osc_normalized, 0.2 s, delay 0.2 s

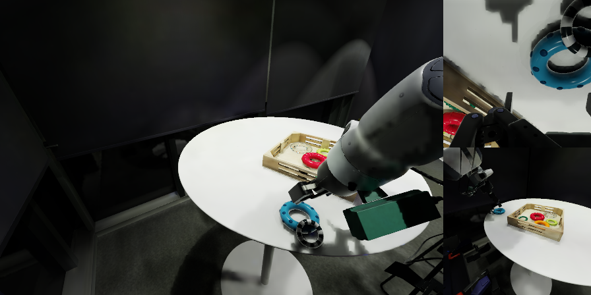R 465 205 71, 44 -19 -88, 30 95 -6, 82. Camera 279 552 403, 77 -42 -48, -49 -87 -4

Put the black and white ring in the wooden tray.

[-0.066, 0.071, -0.011, 0.007, -0.036, -0.045, -0.86]
